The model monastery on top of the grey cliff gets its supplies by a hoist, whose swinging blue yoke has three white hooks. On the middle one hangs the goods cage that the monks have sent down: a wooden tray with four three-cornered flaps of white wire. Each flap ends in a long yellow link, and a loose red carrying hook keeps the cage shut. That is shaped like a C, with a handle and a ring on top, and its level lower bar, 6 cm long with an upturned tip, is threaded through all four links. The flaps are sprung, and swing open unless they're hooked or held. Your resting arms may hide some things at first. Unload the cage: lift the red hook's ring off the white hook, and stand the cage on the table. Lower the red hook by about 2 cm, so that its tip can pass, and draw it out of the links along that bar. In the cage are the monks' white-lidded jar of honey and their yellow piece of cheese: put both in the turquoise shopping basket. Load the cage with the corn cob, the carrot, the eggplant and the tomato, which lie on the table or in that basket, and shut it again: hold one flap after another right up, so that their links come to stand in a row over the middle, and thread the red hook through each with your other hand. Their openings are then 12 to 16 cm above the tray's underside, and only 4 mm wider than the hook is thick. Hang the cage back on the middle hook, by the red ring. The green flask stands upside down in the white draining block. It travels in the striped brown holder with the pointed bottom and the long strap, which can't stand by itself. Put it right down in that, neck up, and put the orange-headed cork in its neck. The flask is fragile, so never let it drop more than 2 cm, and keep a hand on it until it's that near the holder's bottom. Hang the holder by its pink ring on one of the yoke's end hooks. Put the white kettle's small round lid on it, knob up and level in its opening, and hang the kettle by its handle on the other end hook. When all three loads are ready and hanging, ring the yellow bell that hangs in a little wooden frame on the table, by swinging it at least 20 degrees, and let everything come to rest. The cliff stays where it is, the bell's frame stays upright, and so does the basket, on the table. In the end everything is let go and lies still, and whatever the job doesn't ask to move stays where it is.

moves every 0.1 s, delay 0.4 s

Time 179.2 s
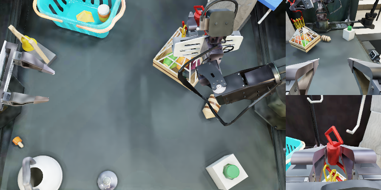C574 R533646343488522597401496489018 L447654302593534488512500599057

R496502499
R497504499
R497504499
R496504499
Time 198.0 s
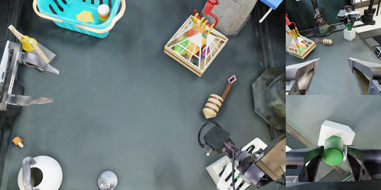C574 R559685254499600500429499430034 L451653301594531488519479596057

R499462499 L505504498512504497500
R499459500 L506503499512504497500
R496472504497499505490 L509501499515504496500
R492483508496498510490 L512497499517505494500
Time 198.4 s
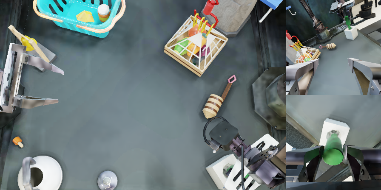C574 R559673254499600500429499430034 L453652300595528487524459588057

R488490509494496515490 L514495498519506493500
R488495510493495517490 L515494497519507492500
R486498510493494519490 L515497496518508492500
R486499511493494520490 L514502496517508492500
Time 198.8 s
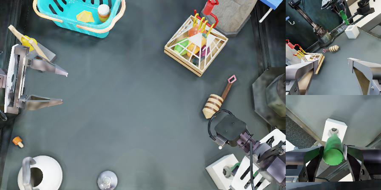C574 R557662255493600498429494429034 L457652300596525486527443578057

R485500511494493520490 L516499496517509491500
R484499511494493520490 L518496495516510490500
R483499512495493520490 L519497495516510490500
R483499512496493520490 L519497494516511491500
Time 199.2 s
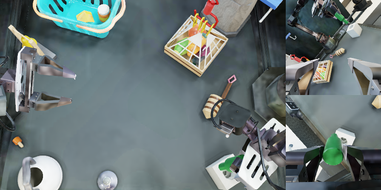C574 R552660259471595489438473426034 L462651298596520482527424559057

R483499512497493521490 L520499494515512491500
R484499512498493521490 L520499495514513492500
R483499512499493521490 L520499495513515492500
R482499512500493521490 L520498495512515491500
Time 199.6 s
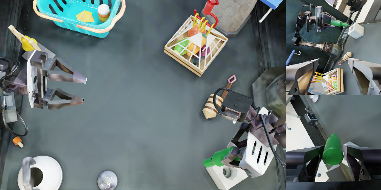C574 R547659263450584480454454424034 L469652296595515473525410537057

R481499513502493521490 L519499494511516491500
R481499513503493520490 L518498494510517492500
R481499513503493520490 L510496496505511495500
R481500514504493520490 L502495498501504497500
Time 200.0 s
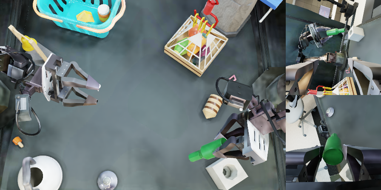C574 R540658268432568474474443422034 L477652295590513459521403516057

R480503514505493519490 L499495498
R480507513506493518490 L499495499
R478507514507493517490 L499495499
R477505516507494518490 L498496499
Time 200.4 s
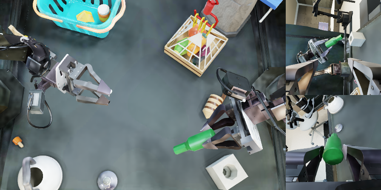C574 R533657273419550470496443418034 L481653293584512447517401504057

R476503518507495518490 L498496499
R476501520505497518490 L499495499
R477501520506498518490 L499495499
R478502520507499519490 L498496499
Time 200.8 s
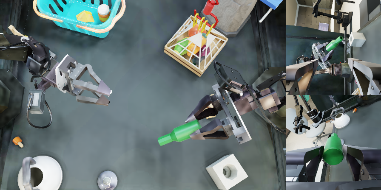C574 R525657278412533467515453413034 L481653293584512447516401504057

R477500519507500519490 L498496499
R477497520507501520490 L499496499
R478496520506501519490 L499495499
R480494518505502518490 L499496499
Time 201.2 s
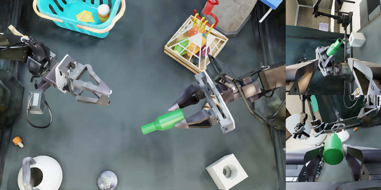C574 R516657284408515465529468410034 L481653293584512447516401504057

R483492515504502515490 L499495499
R486493513503503513490 L498496499
R488494512503503512490 L498496499
R490495512502503511490 L498496499
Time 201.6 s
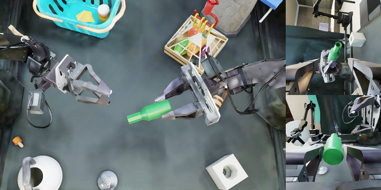C574 R509657290406498465535485408034 L481653293584512447516401504057

R492495511502503509490 L498496499
R492495511501503509490 L499496499
R494495509500503506490 L499496499
R498496505500502503490 L498495499
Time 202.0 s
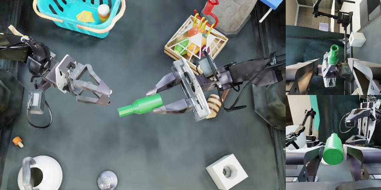C574 R505656292407488465536495407034 L481653293584512447516401504057

R502496501499501502490 L498496500
R502497500 L499496499
R502497502 L499496499
R502497502 L498496499
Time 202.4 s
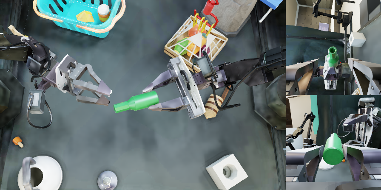C574 R503656294408483465535499406034 L481653293584512447516401504057

R502498501 L498495499
R502498501 L499496499
R502498501 L498496499
R502498501 L498496499
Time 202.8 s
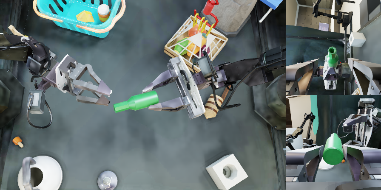C574 R503655294408483466535500406034 L481653293584512447516401504057

R502498502 L499496499
R502498501 L498496500
R502498502 L498496499
R502498501 L498496499
R502498501 L499496499
R502498501 L499496499
R502498501 L498496499
R502498501 L506495493497500499500
R502498501 L513494488496499499500
R502498501 L512493487496500499500
R502499500 L510495487
R502499499 L510496490
R502500500 L510497491
R502500500 L506496492
R502500500 L505496494
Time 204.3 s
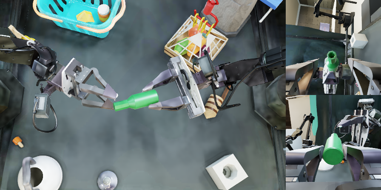C574 R503655294408482467534499406034 L485653290584510447516401506057

R502500499 L505496494
R502500499 L505496493500500499500
R502500499 L505495492
R502500500 L502495494
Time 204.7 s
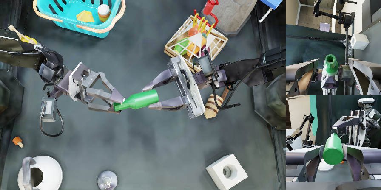C574 R503655294408482467534499406034 L489654288584510447516401507057

L500494496
R502500499 L500494498498500499460
R502500499 L499494498498500499460
R502499499 L499493498498500499460
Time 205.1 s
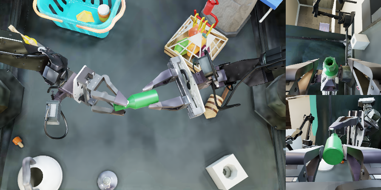C574 R503655294408482467534499406034 L491654287584511447516401506057

L498493497498500499476
L497497497499500499486
R501498499 L497496498499500499486
L497497498499500500486
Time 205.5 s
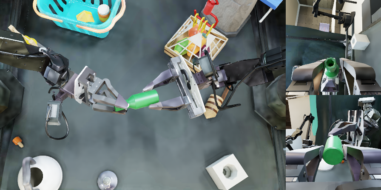C574 R503655294407482467534499406034 L491653287584510447515401506015

R500498500 L496499498500500500490
R500498499 L495500499501501500490
L495499499
L496500499
R501498499 L496500497
R501498499 L495499497
L496499498
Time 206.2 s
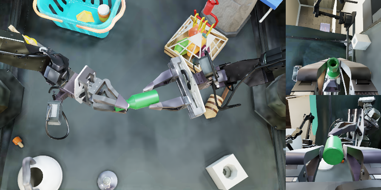C574 R503655294407482467534500406034 L491653287584510447515401505015

R501498499 L496499497
R501498499 L496499498
R501498499 L495499497
R501498498 L496499498
R501498499 L496499498
R501497498 L496499497
R501498499 L496499497
R501498499 L496499497
R501498499499499501522 L496499497
R501498499499499500522 L496499497
R500498499500499500518 L495499497
L496498498
L496498498
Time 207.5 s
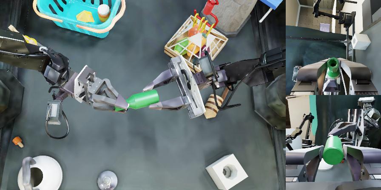C574 R503655294407482467534500406036 L491654287584510447515401505015

L496498498
L496498498
L496498498
L497496498
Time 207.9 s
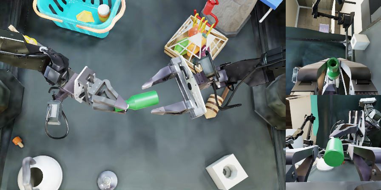C574 R504655294408482466535500406054 L491654286584511446515401504015

L497497498
L497497500
L497497499
L497497499
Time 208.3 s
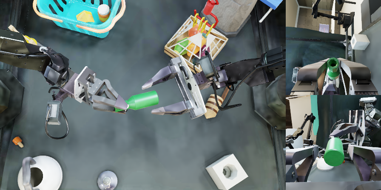C574 R504655294408482466535500406054 L491654287584511446515401504015

L497497499
L497497499
L497497499
L497497500
L498497499
L499498499
L499498499
L499499499
L499498499
L499498499
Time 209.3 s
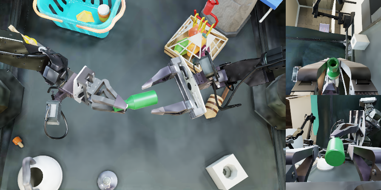C574 R503655294408482466535500406054 L490654287584510447515401505015

L499498499
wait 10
R515503505
R529505510
R536507512
R536513510498501496500
R535517509496502492500
R528517506492505488500
R521517503488507484500
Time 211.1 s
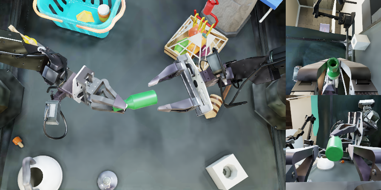C574 R510655297408481466535500406054 L490653287584510447515401505015

R517518500486507482500
R517520497486506482500
R516521498485506482500
R516522498484506482500
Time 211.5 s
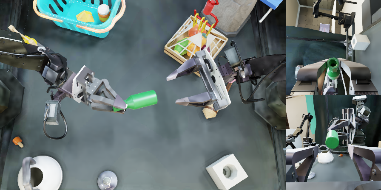C574 R520658301404488474528488405054 L490653287584510447515401505015

R516522498484505483500
R515521498484505484500
R515520498484505484500
R515521497484505484500
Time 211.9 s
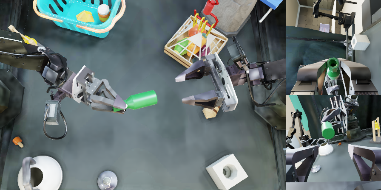C574 R524661301401502483515466407054 L490653287584510447515401505015

R514518497484505485500
R512516497483505485500
R510514496484505486500
R509511496484505487500
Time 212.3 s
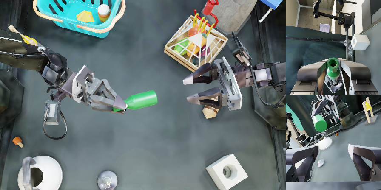C574 R529665302402515489501445416054 L490653286584510447515401505015

R508508495483505487500
R508510497484505486500
R508512498485505486500
R508512500485506486500
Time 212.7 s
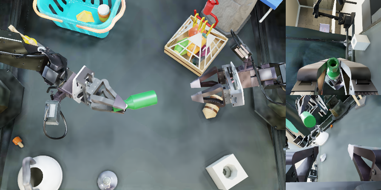C574 R533669302404529492485430431054 L490653286584510447515401505015

R508513501485507486500
R509513502485508486500
R509514502487508485500
R509514502490507485500
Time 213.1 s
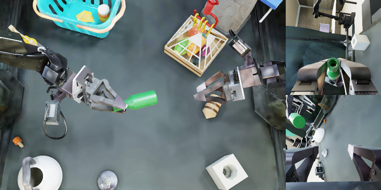C574 R537672302409542492467420449054 L490653286584510447515401505015

R508517502491508484500
R508519502491508483500
R508519503491509482500
R508518502491510482500
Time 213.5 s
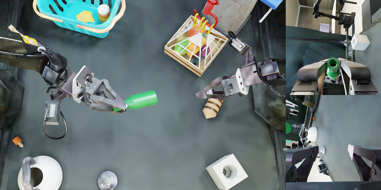C574 R540676302417555493449419470054 L490653286584510447515401505015

R508515502491511482500
R509516502492510482500
R509515502493510482500
R509514502494511482500
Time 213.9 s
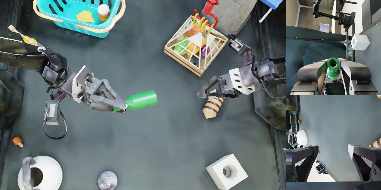C574 R544680303428569494432428489054 L490653286584510447515401505015

R509514502495511481500
R509514502495511481500
R509514501496511481500
R509514501497511481500
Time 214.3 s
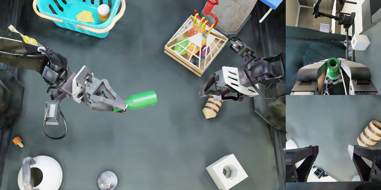C574 R547684303442582495418443508054 L490653286584510447515401505015

R509514500498511481500
R510514499498511480500
R509513498499510480500
R510512499500509480500
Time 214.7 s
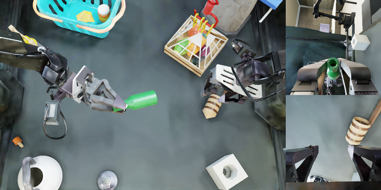C574 R550688304460592496411462526054 L490653286584510447515401505015

R509511499502510480500
R507509499502510481500
R507516499502506486500
R507521499502501491500
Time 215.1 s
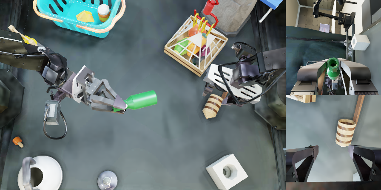C574 R552692304481598498411483542054 L490653286584510447515401505015

R507521499502499495500
R509520500501498496500
R511519499501498496500
R510516500501499496500
